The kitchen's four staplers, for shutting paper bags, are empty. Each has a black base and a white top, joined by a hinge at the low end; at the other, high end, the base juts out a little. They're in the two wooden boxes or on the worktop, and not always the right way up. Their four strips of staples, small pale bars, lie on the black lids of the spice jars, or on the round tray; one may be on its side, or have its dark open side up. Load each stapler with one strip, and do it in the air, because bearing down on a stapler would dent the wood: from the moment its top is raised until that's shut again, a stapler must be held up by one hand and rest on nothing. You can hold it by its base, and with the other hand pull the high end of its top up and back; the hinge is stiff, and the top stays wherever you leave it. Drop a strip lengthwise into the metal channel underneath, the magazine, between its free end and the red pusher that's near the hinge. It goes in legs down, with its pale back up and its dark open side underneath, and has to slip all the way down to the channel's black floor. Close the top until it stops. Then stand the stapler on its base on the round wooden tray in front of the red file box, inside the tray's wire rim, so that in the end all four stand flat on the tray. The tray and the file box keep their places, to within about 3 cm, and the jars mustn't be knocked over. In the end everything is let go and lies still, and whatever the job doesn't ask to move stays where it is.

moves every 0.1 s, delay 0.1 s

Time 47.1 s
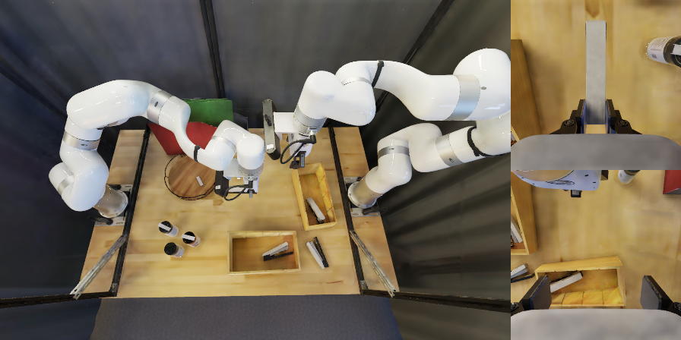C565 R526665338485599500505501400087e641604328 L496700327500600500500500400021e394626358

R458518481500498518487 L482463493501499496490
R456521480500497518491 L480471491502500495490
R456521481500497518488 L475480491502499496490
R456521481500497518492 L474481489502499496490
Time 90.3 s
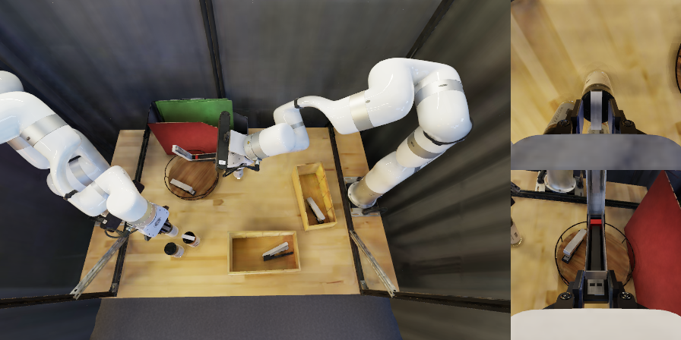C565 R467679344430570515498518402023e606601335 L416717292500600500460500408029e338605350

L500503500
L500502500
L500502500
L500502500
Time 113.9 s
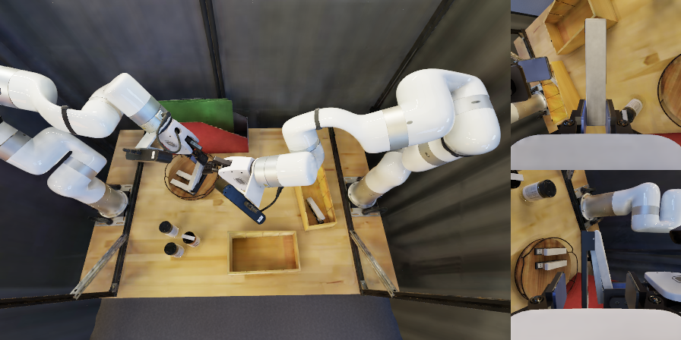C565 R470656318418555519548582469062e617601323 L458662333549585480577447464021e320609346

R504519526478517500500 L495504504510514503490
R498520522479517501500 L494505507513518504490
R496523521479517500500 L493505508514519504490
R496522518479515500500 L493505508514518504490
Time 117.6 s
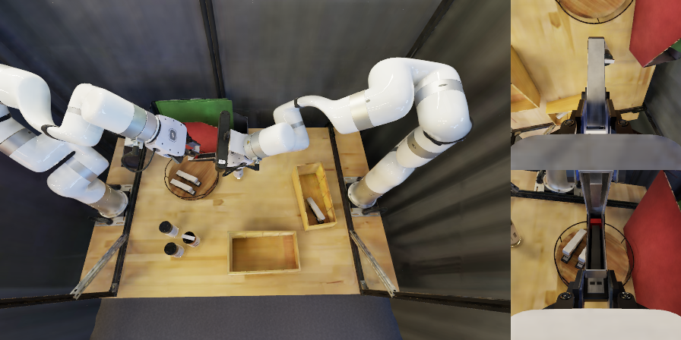C565 R467679344430570515497518402023e606601335 L451656340551584515498519402021e314616353

L470501499499503487500
L470504499499503487500
L473506499499502489500
L478508500500502490500
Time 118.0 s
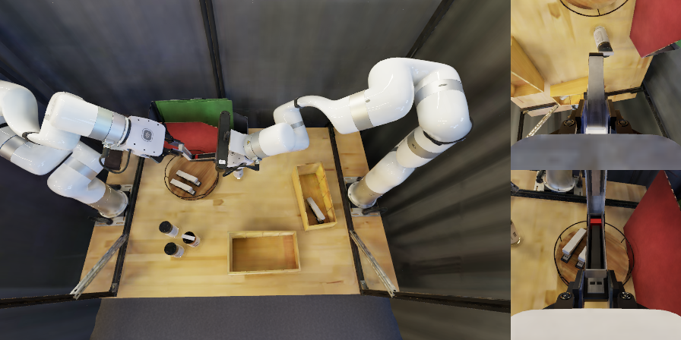C565 R467679344430570515497518402023e606601335 L440657341567574512498518402021e297632356

L488505500500502495514
L496503499499501499513
L500500499499500500510
hold
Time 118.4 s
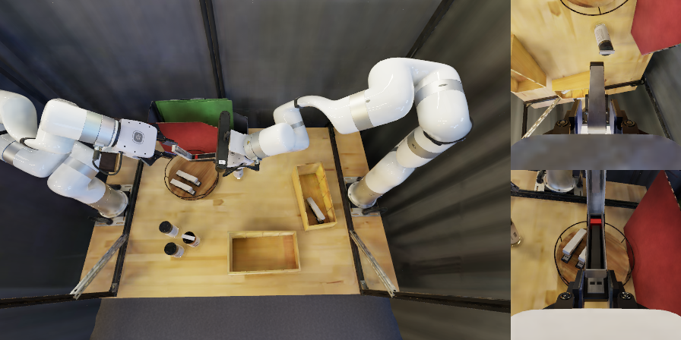C565 R467679344430570515497519402023e606601335 L436658341570571511498518402033e290641356

hold
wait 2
L494490498
L488480497
L488475478
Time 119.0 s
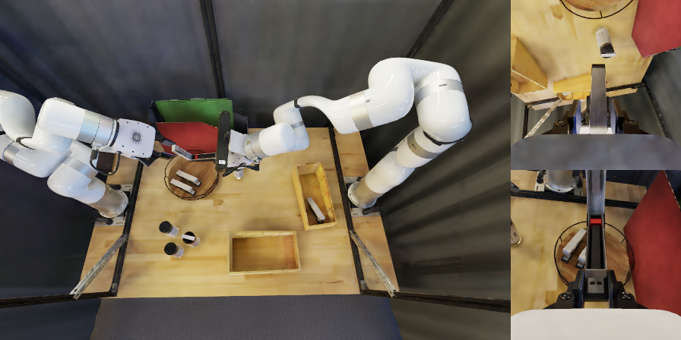C565 R467679344430570515497519402023e606601335 L434655340569572511497517402034e291640356

L489477459
L495499450502502504500
L502520447501502509500
L506543456501503516500
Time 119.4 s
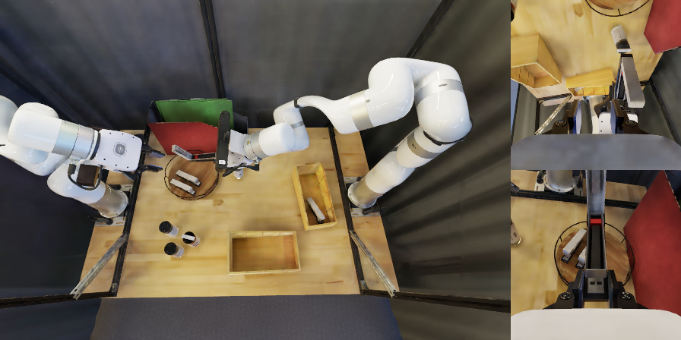C565 R467679344430570515497519402023e606601335 L431654320565576509496515401034e296634357

L508554467500505520500
L509560472499504523500
L509561474499503524500
L509561475499503523495
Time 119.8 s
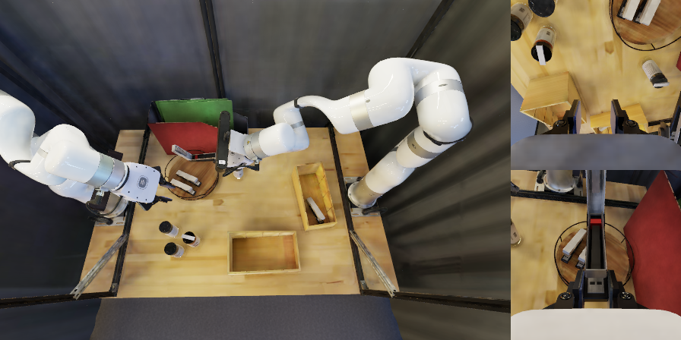C565 R467679344430570515497519402023e606601335 L435677306539592503485510402034e315616353

L509561476499503523495
L509558479500502522495
L509554482500501520500
L506540488500501515500
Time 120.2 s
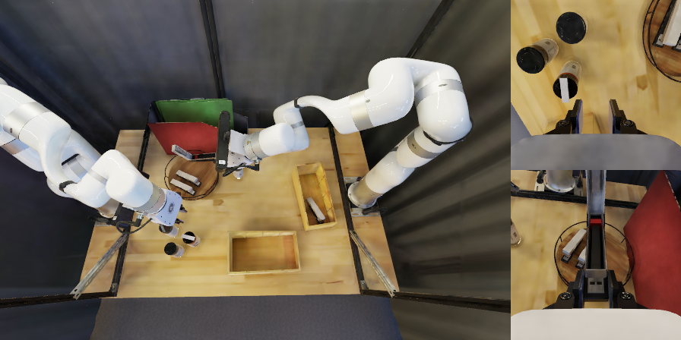C565 R467679344430570515497519402023e606601335 L438701294509600499478501403029e339603342

L505527494501500510500
L504512498501500504500
L502504501
hold
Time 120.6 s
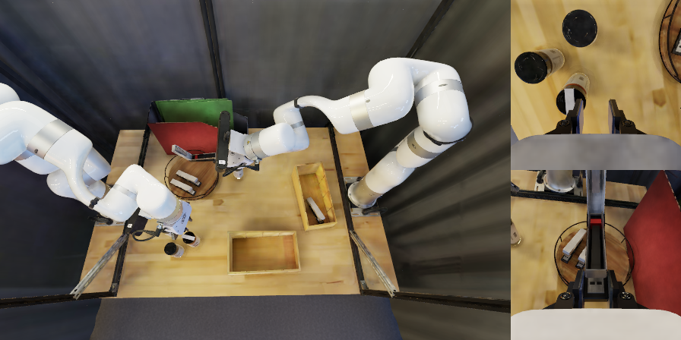C565 R467679344430570515497519402023e606601335 L439708293500600500477500403029e350600333

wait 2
L500504489
L499507478
L498516477
L499522480
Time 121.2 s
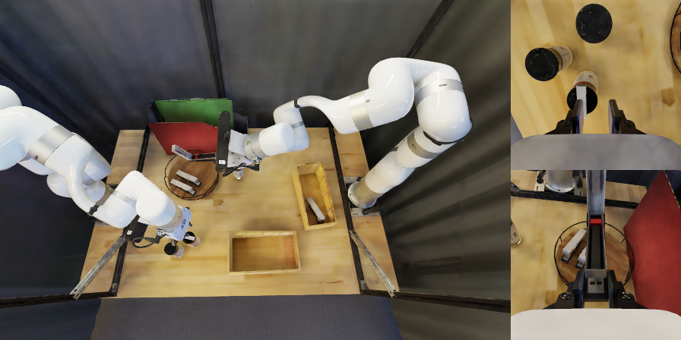C565 R467679344430570515497519402023e606601335 L440710285501600499477499403029e352599330

L498519490
L497514498
L499510501
L499509501
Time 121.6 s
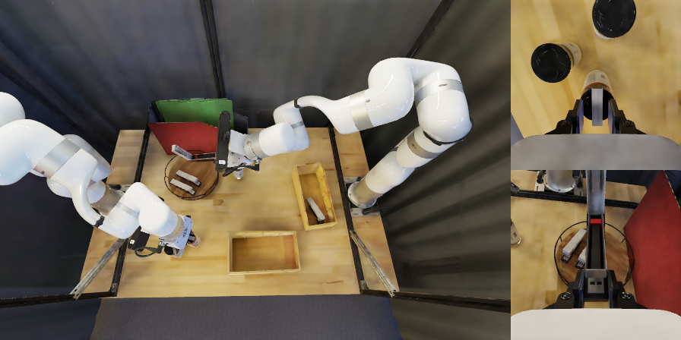C565 R467679344430570515497519402023e606601335 L439717283501600500477500403029e356599325

L499505500500499501472
L499502501500500501472
L499500501500500500484
L499500500500500500489
